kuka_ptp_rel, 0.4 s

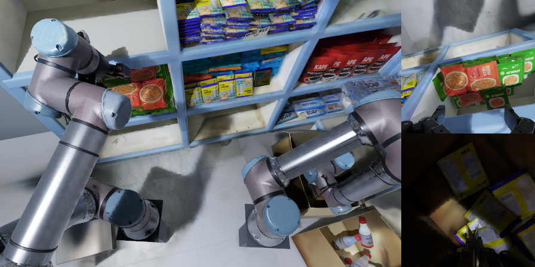R joints 20 -38 134 -193 -88 -33, 280 -599 128, 8 -11 -99, 59 81 -4, 10. L joints 73 -126 113 -103 -81 -15, 376 315 753, 48 1 -88, -1 100 1, 88. Camera -155 -2 1346, 48 3 -87, 5 -100 0

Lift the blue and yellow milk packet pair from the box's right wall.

R: PTP_REL {A1 0.23, A2 -5.52, A3 -0.04, A4 7.68, A5 2.22, A6 1.95}
R: GRIP(0.0)
